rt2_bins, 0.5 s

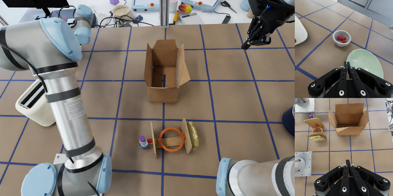R 486 -301 312, 1 26 -97, 100 -3 0, 0. L 713 564 58, -12 58 -81, 87 45 19, 6. Camera 1 -2 775, 49 10 -87, 6 -100 -8

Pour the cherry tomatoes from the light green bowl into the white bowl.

0 128 128 128 128 128 128 255 128 127 127 128 128 128 254
